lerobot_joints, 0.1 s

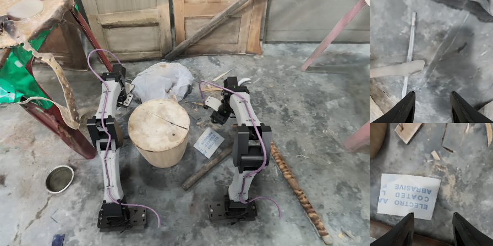R joints -3 106 87 -61 -16 -57, 390 -205 143, 19 27 -94, 83 -56 1, 41. L joints -1 143 140 -76 -11 23, 524 256 119, 20 18 -96, -35 -90 -25, 36. Camera -127 -43 968, 52 -1 -85, -6 -100 -2
{"right_j1.pos": -3.3, "right_j2.pos": 106.2, "right_j3.pos": 87.4, "right_j4.pos": -60.7, "right_j5.pos": -15.9, "right_j6.pos": -57.3, "right_grip.pos": 46, "left_j1.pos": -0.7, "left_j2.pos": 142.6, "left_j3.pos": 140.3, "left_j4.pos": -76.2, "left_j5.pos": -10.6, "left_j6.pos": 22.6, "left_grip.pos": 40}

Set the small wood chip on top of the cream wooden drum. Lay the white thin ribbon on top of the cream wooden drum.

{"right_j1.pos": -1.0, "right_j2.pos": 115.1, "right_j3.pos": 93.3, "right_j4.pos": -61.0, "right_j5.pos": -18.2, "right_j6.pos": -69.2, "right_grip.pos": 39, "left_j1.pos": 5.5, "left_j2.pos": 150.1, "left_j3.pos": 149.2, "left_j4.pos": -79.3, "left_j5.pos": -3.3, "left_j6.pos": 34.1, "left_grip.pos": 39}
